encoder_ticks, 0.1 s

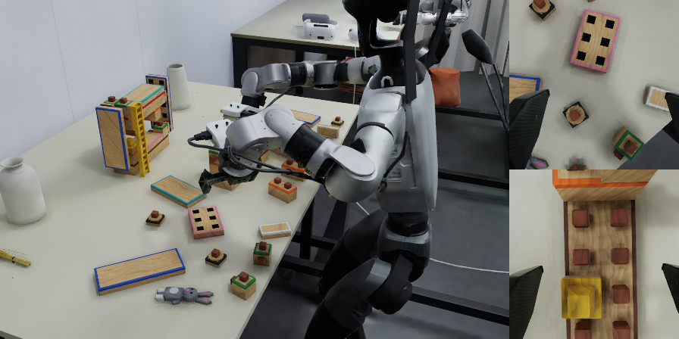R joints -82 -33 54 29 18 43 64, 350 -29 65, 7 48 -87, 99 -16 -1, 82. L joints -9 85 28 -12 -31 62 -71, 254 270 154, 43 -39 -82, -66 -75 1, 82. Camera -87 1000 638, 31 -81 -49, -93 -36 0
1117,1671,2668,2376,2254,2535,2774,82,1949,3013,2369,1909,1693,2751,1246,82

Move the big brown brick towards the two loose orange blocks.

1112,1675,2670,2381,2253,2531,2776,82,1949,3013,2369,1909,1693,2751,1246,82
